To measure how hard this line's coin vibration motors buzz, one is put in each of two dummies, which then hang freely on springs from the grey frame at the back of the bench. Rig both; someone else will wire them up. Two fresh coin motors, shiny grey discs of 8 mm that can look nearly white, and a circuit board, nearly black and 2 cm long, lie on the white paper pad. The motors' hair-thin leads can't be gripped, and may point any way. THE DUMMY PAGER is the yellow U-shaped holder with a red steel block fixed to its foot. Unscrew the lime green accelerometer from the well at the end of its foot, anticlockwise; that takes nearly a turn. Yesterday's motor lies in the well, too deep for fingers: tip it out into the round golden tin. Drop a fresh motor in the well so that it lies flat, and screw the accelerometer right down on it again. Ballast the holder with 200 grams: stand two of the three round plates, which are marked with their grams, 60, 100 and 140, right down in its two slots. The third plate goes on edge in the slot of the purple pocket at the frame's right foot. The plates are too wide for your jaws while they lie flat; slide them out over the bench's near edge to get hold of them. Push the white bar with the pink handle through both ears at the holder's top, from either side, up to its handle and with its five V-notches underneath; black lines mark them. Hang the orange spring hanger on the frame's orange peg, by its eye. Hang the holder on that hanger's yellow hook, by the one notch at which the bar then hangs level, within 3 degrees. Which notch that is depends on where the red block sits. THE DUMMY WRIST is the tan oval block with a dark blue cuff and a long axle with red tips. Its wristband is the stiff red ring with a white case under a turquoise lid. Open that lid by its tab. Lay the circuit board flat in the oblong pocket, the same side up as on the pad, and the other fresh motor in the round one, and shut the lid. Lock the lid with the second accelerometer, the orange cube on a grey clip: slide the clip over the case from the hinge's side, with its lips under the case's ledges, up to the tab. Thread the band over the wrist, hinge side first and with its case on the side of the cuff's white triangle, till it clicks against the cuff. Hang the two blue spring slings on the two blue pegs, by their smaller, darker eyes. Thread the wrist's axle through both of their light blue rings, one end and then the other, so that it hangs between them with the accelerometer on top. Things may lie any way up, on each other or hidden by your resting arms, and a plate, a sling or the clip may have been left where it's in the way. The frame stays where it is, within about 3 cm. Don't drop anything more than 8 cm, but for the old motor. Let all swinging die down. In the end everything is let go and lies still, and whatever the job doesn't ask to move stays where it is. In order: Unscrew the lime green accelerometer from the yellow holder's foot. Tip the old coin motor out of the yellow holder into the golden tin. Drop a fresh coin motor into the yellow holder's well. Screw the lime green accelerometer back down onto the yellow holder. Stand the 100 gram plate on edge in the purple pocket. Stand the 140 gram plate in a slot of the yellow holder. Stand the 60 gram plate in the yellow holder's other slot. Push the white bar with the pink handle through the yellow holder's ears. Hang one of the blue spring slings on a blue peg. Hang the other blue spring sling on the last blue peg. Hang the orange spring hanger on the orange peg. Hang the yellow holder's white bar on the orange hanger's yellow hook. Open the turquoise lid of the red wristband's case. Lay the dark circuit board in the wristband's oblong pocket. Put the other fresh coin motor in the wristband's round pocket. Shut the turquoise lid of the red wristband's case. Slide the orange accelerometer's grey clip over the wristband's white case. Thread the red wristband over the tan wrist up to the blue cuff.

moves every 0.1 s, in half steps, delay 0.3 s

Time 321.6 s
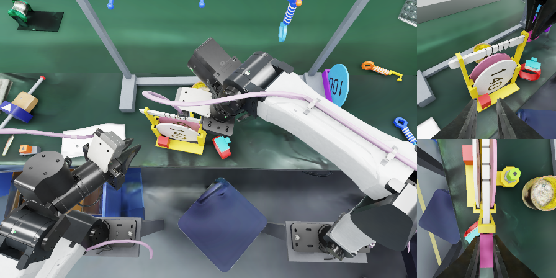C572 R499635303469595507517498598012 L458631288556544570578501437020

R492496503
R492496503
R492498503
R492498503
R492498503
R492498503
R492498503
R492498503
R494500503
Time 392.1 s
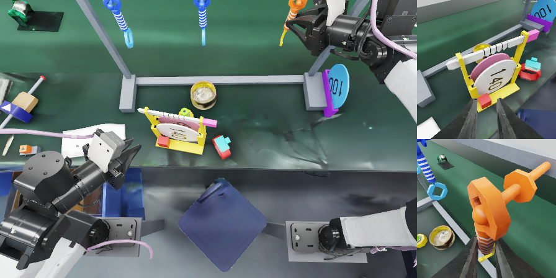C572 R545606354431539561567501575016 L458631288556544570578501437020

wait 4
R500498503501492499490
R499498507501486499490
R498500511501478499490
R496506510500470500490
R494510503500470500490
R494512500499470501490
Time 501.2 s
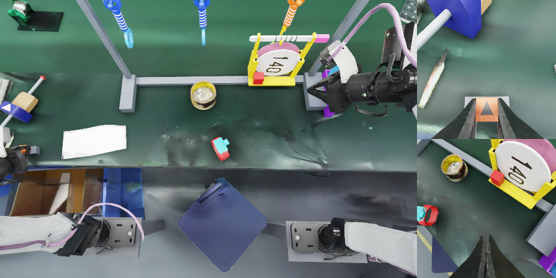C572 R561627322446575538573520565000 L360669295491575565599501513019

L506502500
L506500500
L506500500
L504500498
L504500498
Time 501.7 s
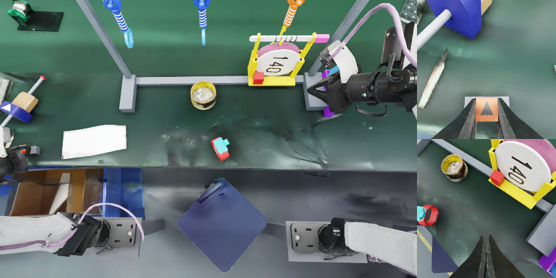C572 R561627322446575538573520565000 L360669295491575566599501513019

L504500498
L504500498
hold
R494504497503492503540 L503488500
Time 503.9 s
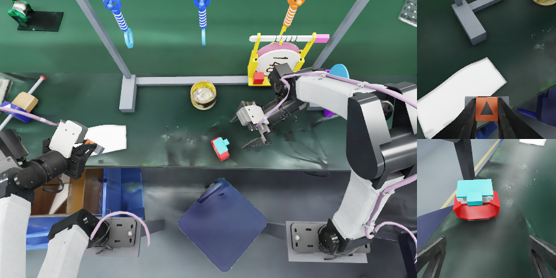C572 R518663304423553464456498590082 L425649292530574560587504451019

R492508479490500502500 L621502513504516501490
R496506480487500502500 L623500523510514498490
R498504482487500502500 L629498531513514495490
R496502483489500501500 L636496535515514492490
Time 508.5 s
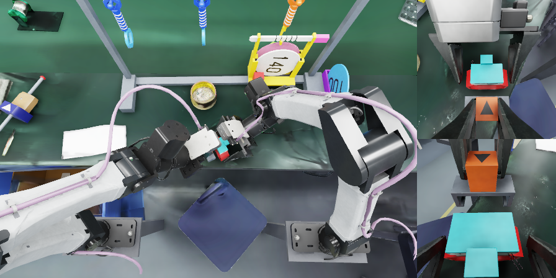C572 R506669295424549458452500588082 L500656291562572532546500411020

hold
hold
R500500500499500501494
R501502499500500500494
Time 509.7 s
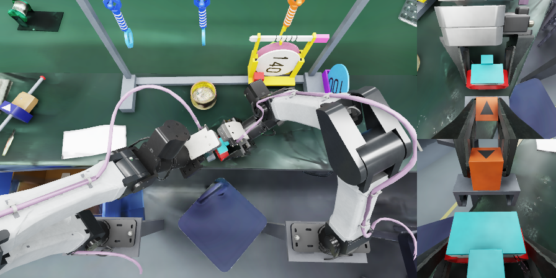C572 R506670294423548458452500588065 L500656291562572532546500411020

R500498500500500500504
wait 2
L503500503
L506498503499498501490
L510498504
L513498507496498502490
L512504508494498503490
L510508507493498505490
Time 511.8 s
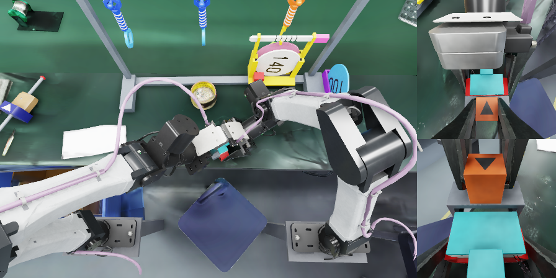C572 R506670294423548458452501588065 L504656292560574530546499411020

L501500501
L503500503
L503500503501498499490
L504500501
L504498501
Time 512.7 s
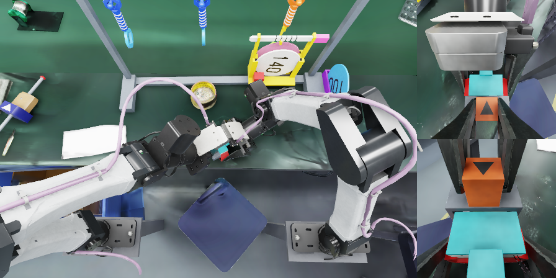C572 R506670294423548458452501588065 L504656292559575530547499412020

L504494504
L504494504
L504494504
L503496503
L503496503
L503496503
L503496503
L503496503
L503496503
L503496503
L503496503
L503496503
L503496503
L503496503
L501498501
hold
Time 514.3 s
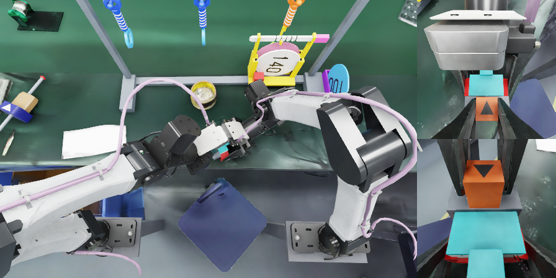C572 R506669294423548458453501588065 L504656293559575531547499412020

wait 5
L500498500
hold
L499498499
L497496500
hold
hold
hold
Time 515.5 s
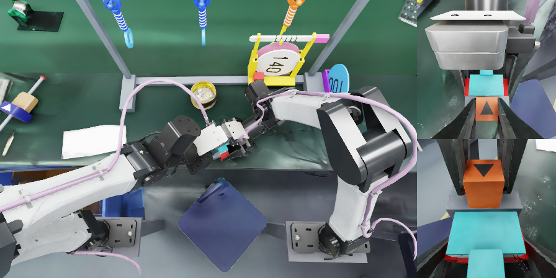C572 R506669295423548458453501588065 L504656293559574531547499412020

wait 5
L497504497
R501504501 L498506496
R501502501 L498504496
L501504499499500501509
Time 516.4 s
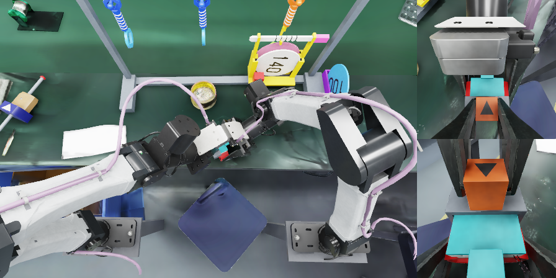C572 R506669294423548458452500588065 L504655293560573532547500412020

R501504501 L503504500
L507504504
L510504507
L515504508
L519504509
L520504510
R501504501 L520504510
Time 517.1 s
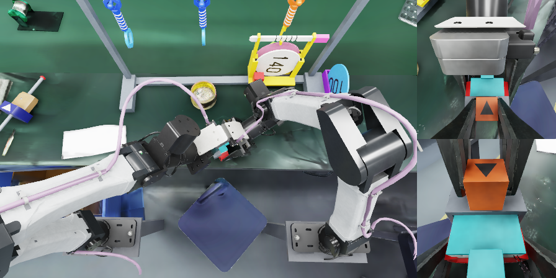C572 R506669294423548458452500588065 L505655293560573532547500412020

R501504501 L519504509
R501504501 L520504510
R501504501 L519504509
R501504501 L519504509
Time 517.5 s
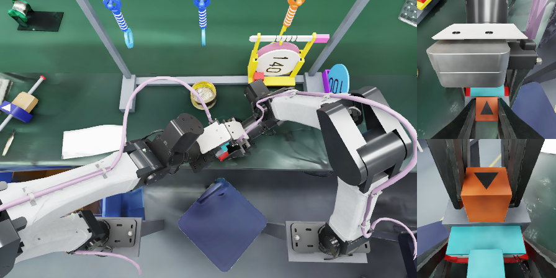C572 R506669294423547458452500588065 L506655294560573532547500412020

L515504508
L512504505
L510504504
L509504505
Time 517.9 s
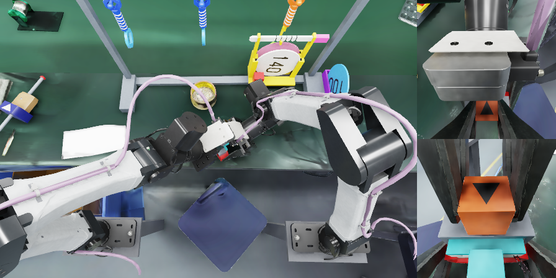C572 R506669294423548458452500588065 L508655295560573532547500412020

L510504504
L507504504
L503504500
hold
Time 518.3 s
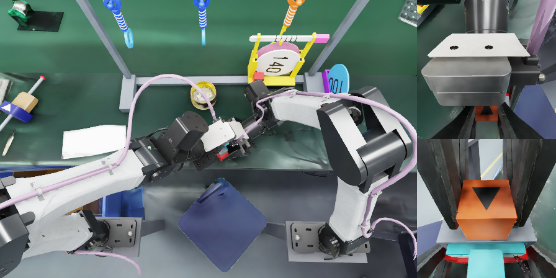C572 R506669294423548458452500588065 L509655295560574532547500412020

hold
hold
R500500500500500500515 L500502500500500500514
R500500500500500500515 L500502500500500500514
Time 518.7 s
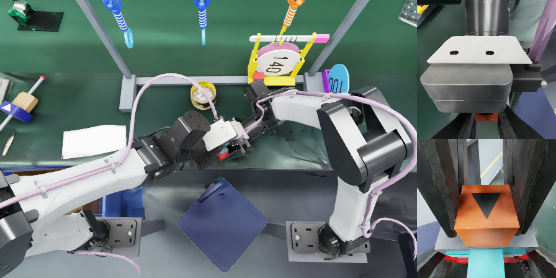C572 R506669294423548458452500588065 L509656296560574532547500412020

R500500500500500500511 L497506497499500501509
L491514492
L490516491495500506500
L490516491495500506500
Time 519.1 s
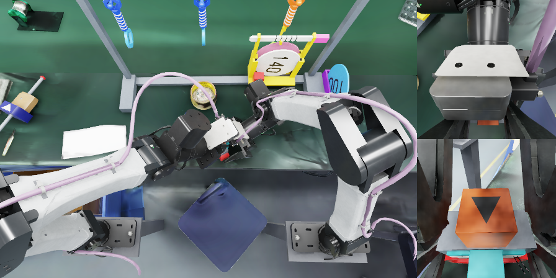C572 R506669295423548458452500588079 L510654297561572533548500412033

L490516491496500504500
L490516493496500504500
L491514495
L491512495
L494510495
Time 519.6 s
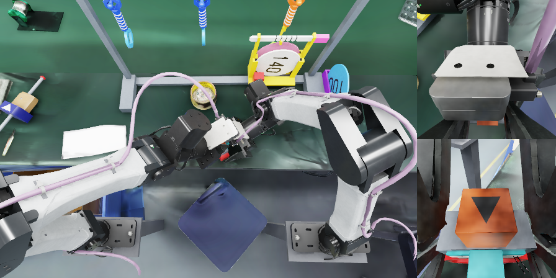C572 R506669295423548458452500588079 L510654296561572533548500412034

L496506496
L499502499
hold
hold
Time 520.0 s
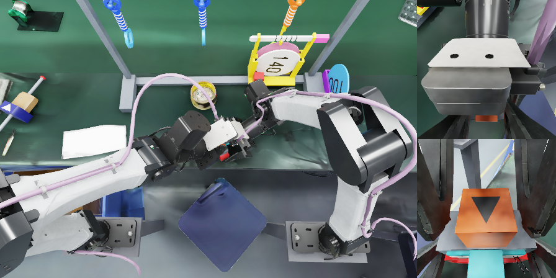C572 R506669295423548458452500588079 L509656296560573532548499412034

hold
R506496503 L497492500
R510492507 L494486500
R516488509 L490478499503500497500
R522484512 L489468501504500496500
R529484513 L486458498505500494500
R532484510 L484456494505500494500
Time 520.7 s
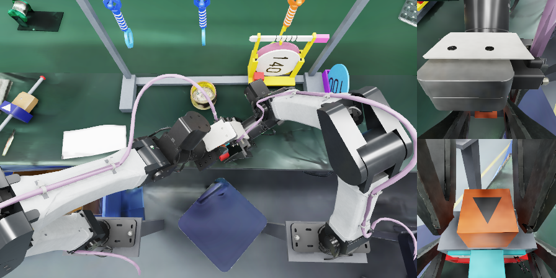C572 R506669295423548458452500588079 L509656295559575531548499412034

R531484507 L476460491
R531486504 L470464491
R526488502 L445460498500496500540
R523490499 L421456506499494501540
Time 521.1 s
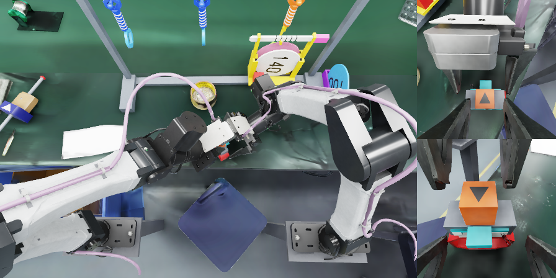C572 R510667298422548459453499588079 L507652294560573532548499412034

R514494497 L389452512497490506537
R510496495 L370454511496490507517
R507498495 L355462508493490510509
R506498497 L347468501489492512500
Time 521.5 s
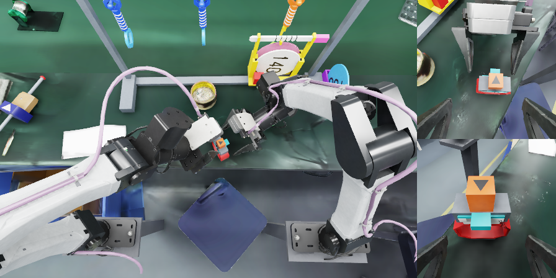C572 R513665299422548459453498588079 L498646295559573535552499415076

R506498497 L344474498488494513500
R506498500 L348472497488496510500
R504498498 L353466498492498509500
L356466498493500507500
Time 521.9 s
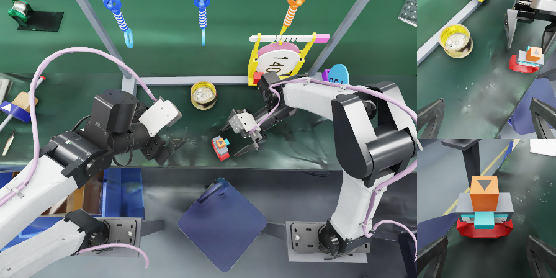C572 R513665299423548458452499588079 L474640301551576541563499423089

L358472498493502507500
L361478500492502506500
L363488502492504506500
L366492505493502505500
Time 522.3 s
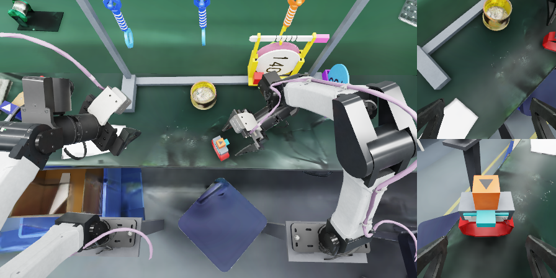C572 R514665299423548458452500588079 L445636305541581542574498432089

L366494507496502504500
L365498512497500506500
L362502515497500506500
L359506518497498506500
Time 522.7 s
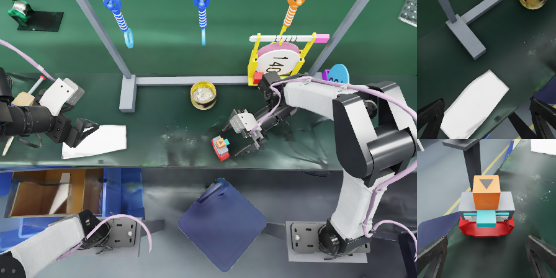C572 R514665299423548458452500588079 L418636307533585540580497440089

L358514519496496507500
L356520518496492507500
L358526516495492509500
L359530515493490507500
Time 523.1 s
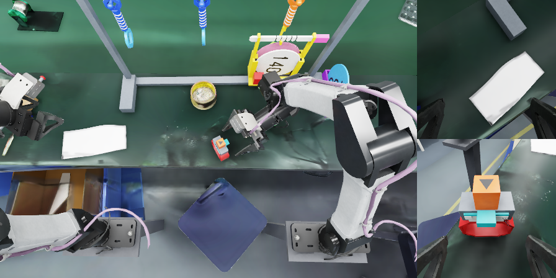C572 R514665299423548458452500588079 L393639312528587540584497446089

L363532513492490509500
L370536511493488507500
L380538510492488506500
L386540509492490506500
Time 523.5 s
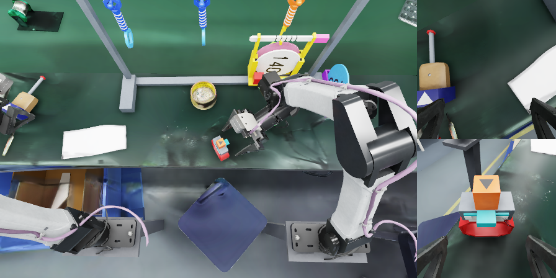C572 R514665299423548458452500588079 L368645316521589539588499453089

L417544511493494505500
L451546509494496500500
L483538506
L492526509
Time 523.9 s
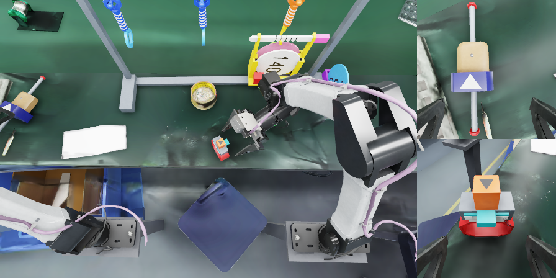C572 R514665299423548458452500588079 L347653320514591538592502460089

L492510509
L493502505
hold
hold
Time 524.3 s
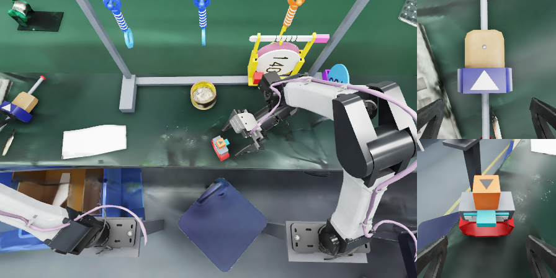C572 R514665299423548458452500588079 L344659320514592536592501461089

hold
hold
L503512503
L505518507497498494500
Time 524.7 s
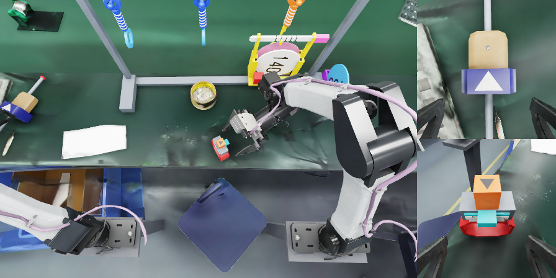C572 R514665298423548458452500588079 L343659321513592537592502461089

L506524511498498493500
L509528514498500493500
L509524517
L506516517
L506514517
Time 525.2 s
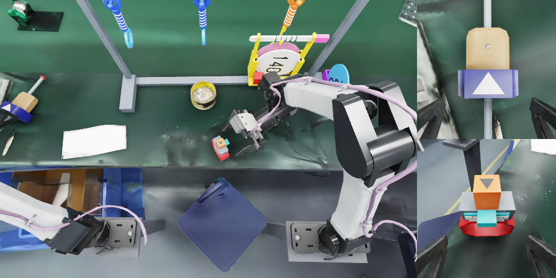C572 R514665298423548458452500588079 L343663321516592535593499463089

L506516514
L508516510
L512520508
L512522508
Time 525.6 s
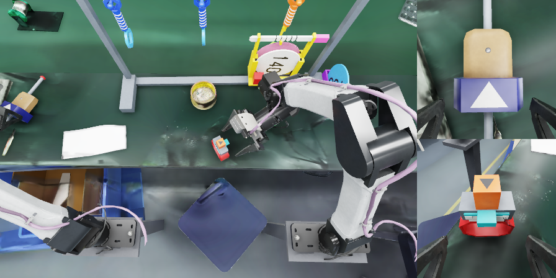C572 R514665298423548458452500588080 L344666323516592535593498462089

L512520508
L512520508
L512518505
L511514502
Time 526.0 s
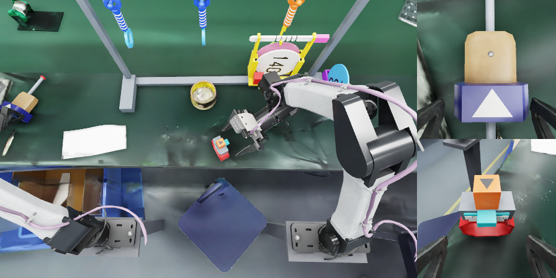C572 R514665298423548458452500588080 L344667324515592536593499462089

L511510502
L510508501
L510508501
L510508501
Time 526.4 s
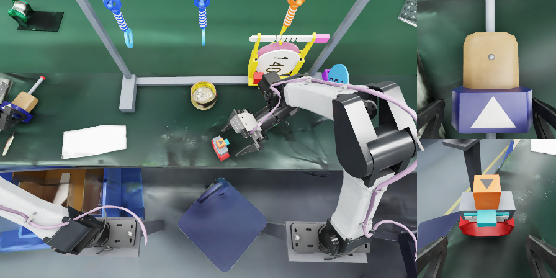C572 R514665298423548458452500588080 L344669325515592536593499462089

L510506501
L507504501
L504502501
hold
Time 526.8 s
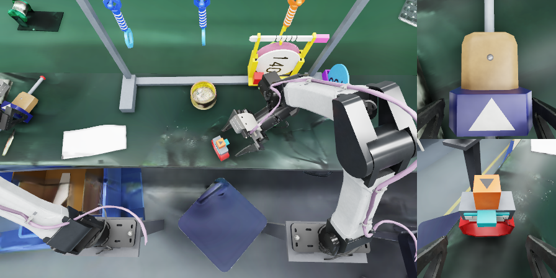C572 R514665298423548458452500588080 L345670325516592535593499462089

L501500501501500499460
L501498501501500499460
L501498501501500499460
L501498501500500500460
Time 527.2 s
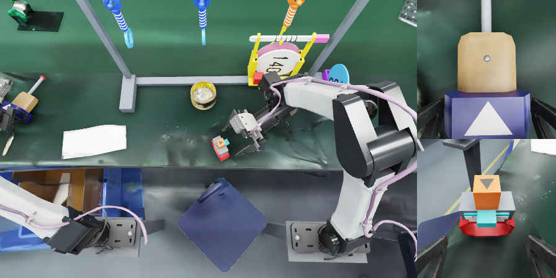C572 R514665298423548458452500588080 L345670325516592535592498462080

L501500501500500500460
L501500501500500500460
hold
hold
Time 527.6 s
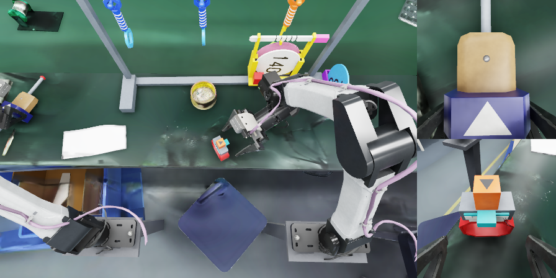C572 R514665299423548458452500588080 L345670325517592535592498462068

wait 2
L499488501501500501490
L499480501
L499464501503500503490
L497450503504500504490
L497436503506500505490
L499422501506500505490
L497408503506500505490
L495396506507500507490
L490392508509500511490
L492394506509500511490
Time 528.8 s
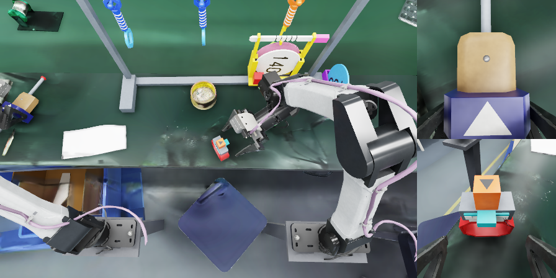C572 R514665299423548458452500588080 L346669324518592534593495462068

L494406503508500510490
L494412503509500511490
L494420503509500511490
L494426503509500511490
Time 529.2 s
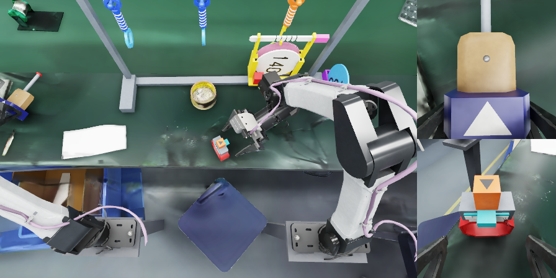C572 R514665299423548458452500588080 L346664324519592533593495463068

L492430503509500511490
L489430506510500512490
L489430506510500512490
L489434506510500512490
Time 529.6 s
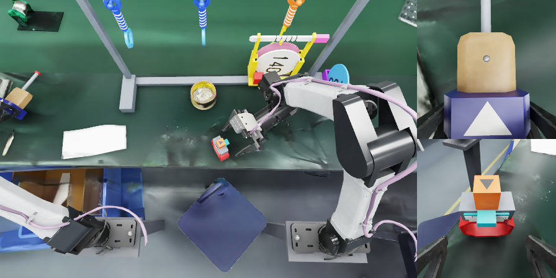C572 R514665299423548458452500588080 L347662324519592533593494463068

L490452505508500510490
L496478502504500504490
L499504499
L500516497
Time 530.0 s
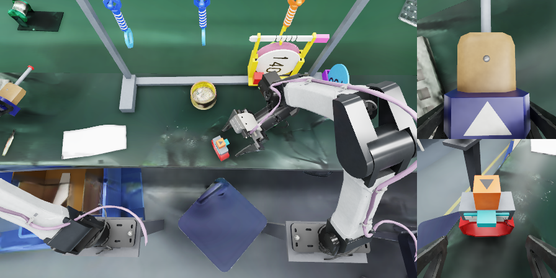C572 R514665299423548458452500588080 L346654325515592536593499463068

L500516497
L501516499
L501514499
L501514499
L501514499
L503514500
L501512501
L501510501
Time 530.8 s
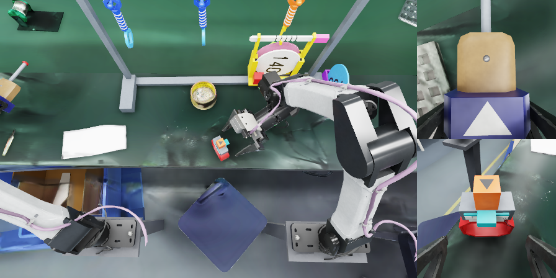C572 R514665299423548458452500588080 L345651325514592538593502463068

L499508501
L500506500
hold
hold
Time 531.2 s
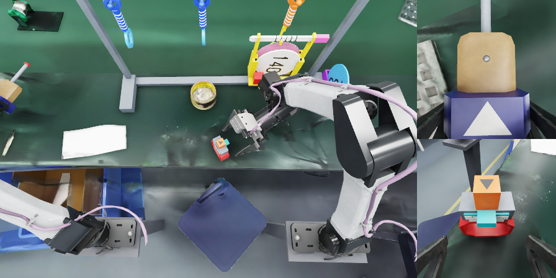C572 R514665299423548458452500588080 L346652325514592537593501462068

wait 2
R503492503501500501494 L510492495500502500490
R507484504504500501494 L518488489499504499490
R513458509513500507488 L548474474497508494490
R520436513519500509488 L570452461495512493490
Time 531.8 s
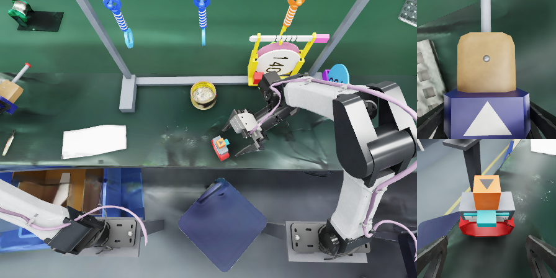C572 R514665299423548458452500588079 L346653325515592537593500462068

R523410516528500514490 L605430450492516490490
R522396515530500517500 L628410449495520490490
R512380516538498521500 L649412452494522489490
R504366520545498525500 L659426450492522485490
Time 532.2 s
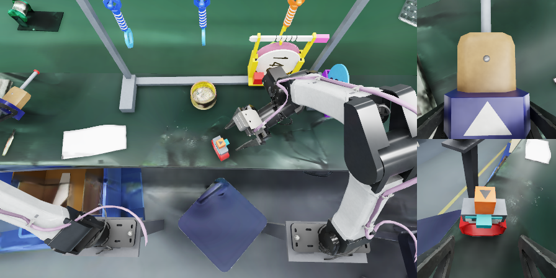C572 R515658300421549462452492588063 L352655321521592532591493460068

R484360526555496532500 L662444453489522482490
R470360530564496537500 L662454456488520481490
R455396532570496542500 L664460460488518481490
R445430534574496543500 L664462463488516481490
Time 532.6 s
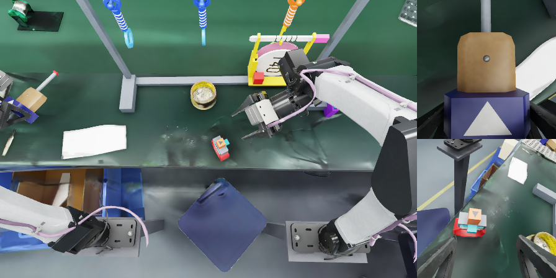C572 R518640303417548473454468583061 L373645315529592527586487450068

R439484525564496540500 L661466466485514481490
R440512530557498533500 L661470469485512481490
R445510531542500525500 L659474472484510479490
R448494531531500520500 L659476472484510479490
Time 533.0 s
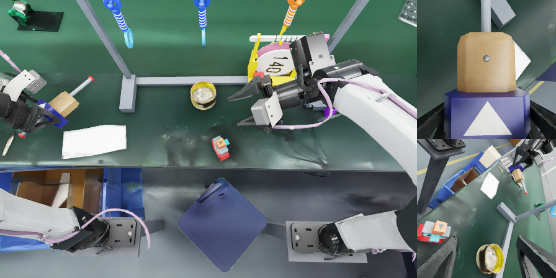C572 R513625305409540486462435566061 L399641311540590517577477440068

R455486529520502513500 L657476476484508479490
R466498523512502508500 L656478478484508479490
R478510518504504501500 L655478482485508478490
R487516518 L654478486485508478490
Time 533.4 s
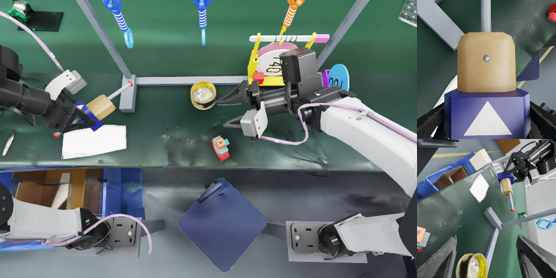C572 R506628306406532491468421552061 L424639308549587506567467433068

R491516516 L645476489488506478490
R492518515 L641478491485506478490
R493516513 L622480495486504479490
R493516513 L606480500485504481490
